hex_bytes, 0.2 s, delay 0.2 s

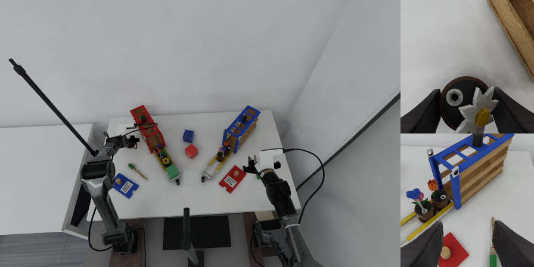R 217 805 411, -10 56 82, 99 0 12, 45. L -414 992 621, -9 83 55, 99 2 14, 45. Camera 1032, -2 83 56, 100 2 0

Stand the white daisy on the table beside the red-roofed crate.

8008008008008008007F58008008007FD8077FE445
